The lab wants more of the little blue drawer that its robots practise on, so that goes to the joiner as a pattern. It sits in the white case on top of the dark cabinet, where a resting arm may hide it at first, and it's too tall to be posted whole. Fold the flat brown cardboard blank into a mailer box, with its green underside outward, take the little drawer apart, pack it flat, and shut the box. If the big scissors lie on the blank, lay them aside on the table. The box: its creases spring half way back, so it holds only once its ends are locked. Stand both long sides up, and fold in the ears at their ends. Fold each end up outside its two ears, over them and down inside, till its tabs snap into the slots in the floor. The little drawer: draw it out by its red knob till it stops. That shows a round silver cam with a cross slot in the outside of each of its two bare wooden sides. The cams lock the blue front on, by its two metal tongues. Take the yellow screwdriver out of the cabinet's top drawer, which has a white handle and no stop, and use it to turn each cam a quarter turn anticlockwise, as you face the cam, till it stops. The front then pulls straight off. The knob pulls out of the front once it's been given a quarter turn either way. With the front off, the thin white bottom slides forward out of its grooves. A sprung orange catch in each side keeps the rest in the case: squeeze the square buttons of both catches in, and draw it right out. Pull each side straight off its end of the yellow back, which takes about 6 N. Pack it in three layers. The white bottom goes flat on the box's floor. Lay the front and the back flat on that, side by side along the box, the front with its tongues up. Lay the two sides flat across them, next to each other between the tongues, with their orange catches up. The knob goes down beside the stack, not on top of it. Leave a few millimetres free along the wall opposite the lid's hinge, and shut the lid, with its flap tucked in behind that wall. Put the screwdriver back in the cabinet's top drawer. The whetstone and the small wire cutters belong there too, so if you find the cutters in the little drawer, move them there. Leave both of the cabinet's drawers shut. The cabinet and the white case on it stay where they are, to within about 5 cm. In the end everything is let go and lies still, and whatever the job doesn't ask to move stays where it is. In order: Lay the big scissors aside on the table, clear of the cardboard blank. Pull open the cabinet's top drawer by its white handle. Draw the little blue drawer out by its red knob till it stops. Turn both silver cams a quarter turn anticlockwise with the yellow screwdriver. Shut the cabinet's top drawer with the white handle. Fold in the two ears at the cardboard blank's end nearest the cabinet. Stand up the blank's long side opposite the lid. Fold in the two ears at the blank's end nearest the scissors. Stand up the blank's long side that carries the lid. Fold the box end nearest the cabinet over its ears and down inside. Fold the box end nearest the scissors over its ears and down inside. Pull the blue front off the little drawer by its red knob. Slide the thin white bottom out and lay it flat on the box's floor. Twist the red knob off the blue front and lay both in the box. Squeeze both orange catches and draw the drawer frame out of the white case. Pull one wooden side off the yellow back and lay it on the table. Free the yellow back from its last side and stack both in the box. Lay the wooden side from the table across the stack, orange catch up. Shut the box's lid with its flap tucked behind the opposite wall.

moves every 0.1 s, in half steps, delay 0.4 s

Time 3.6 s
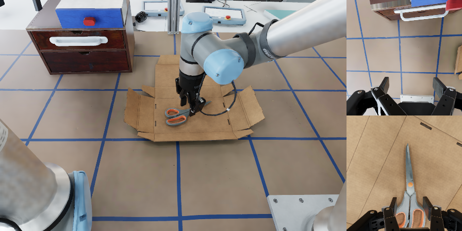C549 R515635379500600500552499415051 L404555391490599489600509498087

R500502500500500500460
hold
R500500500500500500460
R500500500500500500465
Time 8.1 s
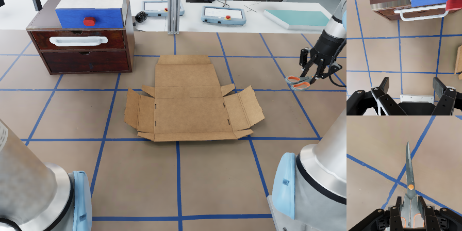C549 R626619405500600499552499415035 L404555391490599489600509498087

R502560500
R500540500
R500524500
R500512502
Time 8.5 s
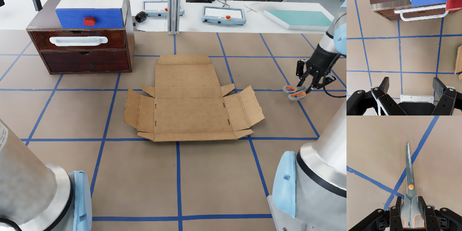C549 R629632405500600499552499415035 L404555391490599489600509498087

R500506502
hold
hold
hold
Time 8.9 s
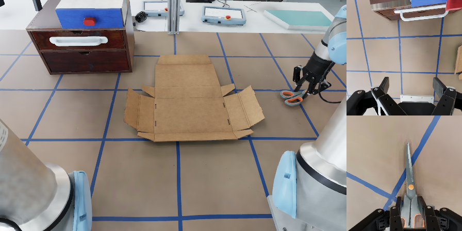C549 R629637405500600499552499415035 L404555391490599489600509498087

R500500500500500500525
R500498500500500500525
R500498500500500500525
R500498500500500500525
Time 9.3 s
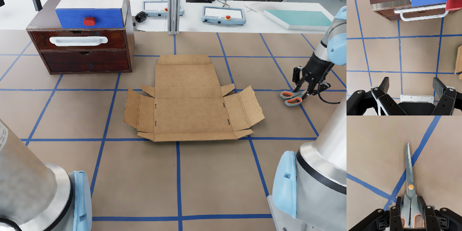C549 R629638405500600499552499415035 L404555391490599489600509498087

R500498500500500500525
R500498500500500500511
hold
hold
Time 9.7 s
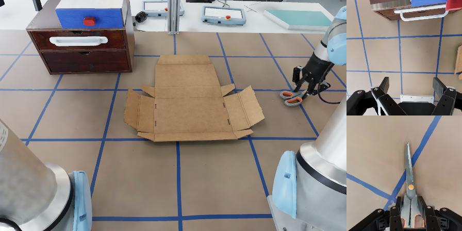C549 R629638405500600500552500415042 L404555391490599489600509498087

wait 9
R500484500
R500468500
R496426496
R490390492
R466362476500514500500
R442346462500526500500
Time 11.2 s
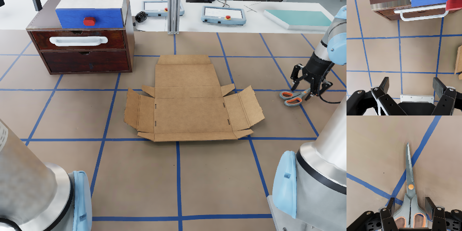C549 R629637405500600500552500415060 L404555391490599489600509498087

R414338444500540500500
R396334432500548500500
R382334422500554500500
R376334416500556500500
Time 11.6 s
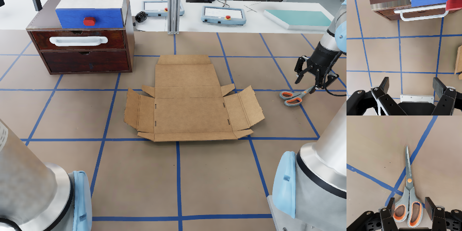C549 R627626404500600500551500414060 L404555391490599489600509498087

R378340416500556500500
R382346418500554500500
R402372432500544500500
R422398446500536500500
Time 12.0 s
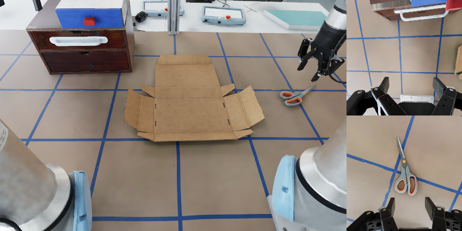C549 R616606398500600500534500406060 L404555391490599489600509498087

R450434462500524500500
R470460478500514500500
R484480488500508500500
R492490494
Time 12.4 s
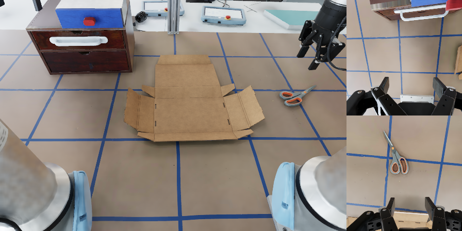C549 R602588388500600500512500401060 L404555391490599489600509498087

R496496496
hold
hold
hold
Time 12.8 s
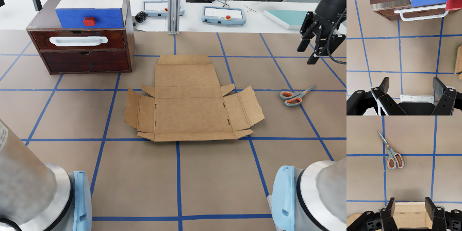C549 R597581385500600500505500400060 L404555391490599489600509498087

hold
hold
L504502506504510504500
L506504510510520508500
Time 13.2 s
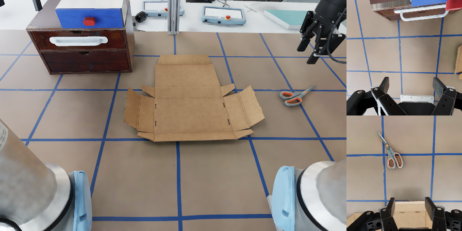C549 R597581385500600500504500400060 L404555391490599489600510498087

L514510522520542518490
L522514530530562526490
L526516538538576532483
L530518544542586536484
L532518546544590536486
L534518546544592538487
L534520544544592538486
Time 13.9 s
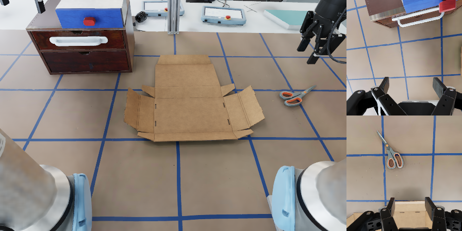C549 R597581385500600500504500400060 L405557393484599499597516484083

L532522542546592540486
L530524538546592540486
L530528536546594540487
L528558538544590538486
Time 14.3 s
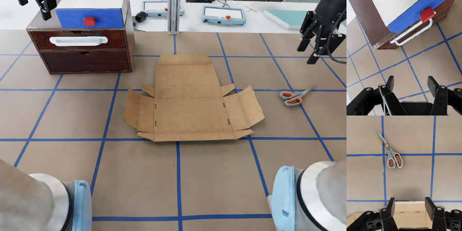C549 R597581385500600500504500400060 L408559399474593524582535455067

L528586542542586538487
L522618540540582536486
L516642534538578534487
L510630524532564528491
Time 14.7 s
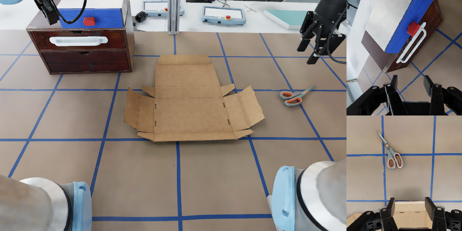C549 R597581385500600500504500400060 L412563405475582552554556437054

L506608514526550522492
L504572506518532514500
L504544502510520508500
L502522500506510504500
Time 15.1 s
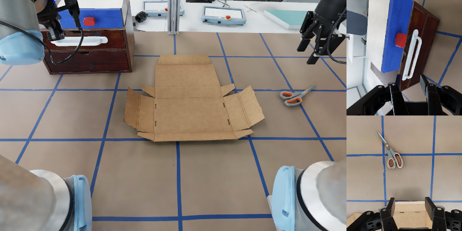C549 R597581385500600500504500400060 L415576410486568572522573435040

L502512500502506502500
L500506500
hold
hold
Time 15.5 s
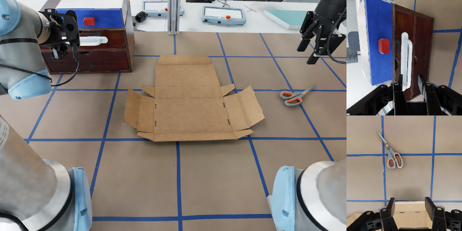C549 R597581385500600500504500400060 L415586412494561579506579439035

hold
hold
hold
L500506510
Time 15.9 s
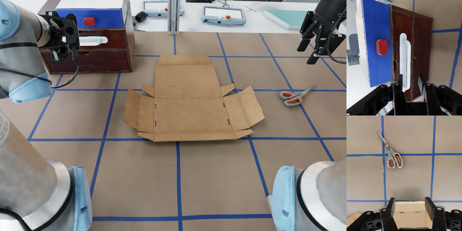C549 R597581385500600500504500400060 L415587412495560580504580440035

L500514520
L498532544
L496544566
L494554580
L494562588502498500500
L494556580
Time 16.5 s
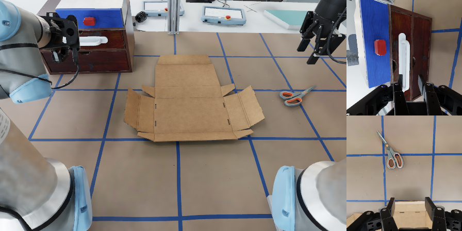C549 R597581385500600500504500400060 L415588412495561579504579439035

L496548568
L498536554
L498528542
L498518530500498500465
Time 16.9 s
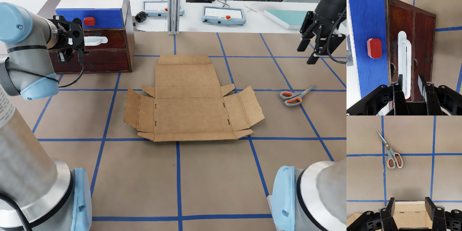C549 R597581385500600500504500400060 L415594421495561579504579439035

L498510520500500500465
L500504512500500500465
L500500506
L500500504500500500482
